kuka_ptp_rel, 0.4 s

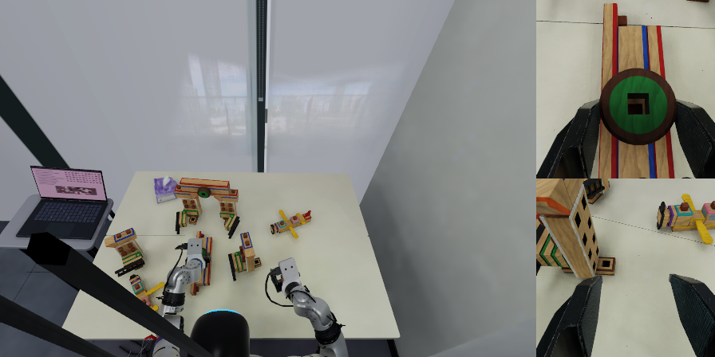R joints -24 -45 -13 -37 85 70 -31, 311 -139 150, 83 31 -47, 34 -94 -1, 49. L joints -51 25 -1 8 -62 75 47, 406 153 67, 71 5 -71, 5 -100 -2, 51. Camera -62 -68 1000, 68 -4 -73, -3 -100 2

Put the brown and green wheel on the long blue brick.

L: PTP_REL {A1 -0.08, A2 -0.04, A3 0.04, A4 -0.04, A5 -0.26, A6 0.10, A7 0.25}
L: GRIP(10.2)
